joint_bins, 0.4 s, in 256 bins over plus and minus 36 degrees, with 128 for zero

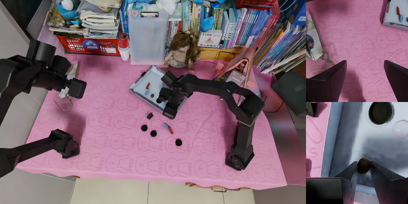R joints -18 113 76 -44 -4 -23, 257 -84 32, 6 17 -98, 95 -33 0, 14. L joints 49 56 78 -82 0 0, 187 323 283, 48 -16 -86, -31 -95 0, 51. Camera -183 -1 830, 50 1 -87, 6 -100 2

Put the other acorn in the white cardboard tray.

129 128 129 126 129 128 80 128 128 128 128 128 128 151
